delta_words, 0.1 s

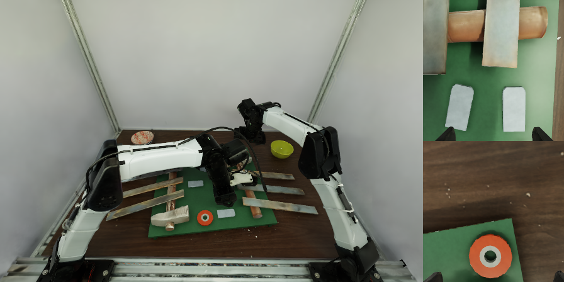R 175 554 672, -2 92 40, 100 5 -6, 88. L 65 555 374, 29 96 4, 9 1 -100, 62. Camera 665, 1 63 77, 100 -1 0

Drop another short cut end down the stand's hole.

R left 3 up 5 near 5 tipnear 1 open 1 L left 6 down 22 near 24 tipnear 1 ccw 2 tipleft 4 open 1
